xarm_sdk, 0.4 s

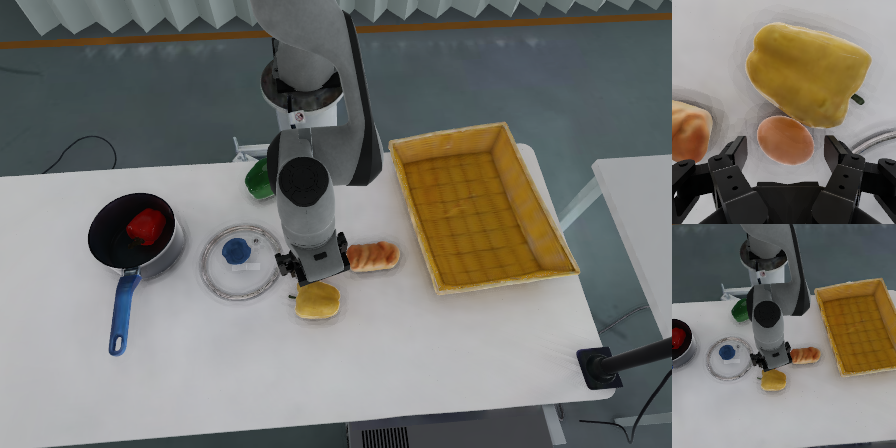R 590 -50 49, -1 -1 -100, 21 -98 0, 68. Camera 926 -50 882, -45 6 -89, 14 99 0
arm.set_servo_cartesian([590.0, -49.6, 48.6, 179.8, 0.7, 12.3])
arm.set_gripper_position(677)

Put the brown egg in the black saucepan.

arm.set_servo_cartesian([589.8, -49.6, 37.3, 179.8, 0.6, 12.5])
arm.set_gripper_position(675)
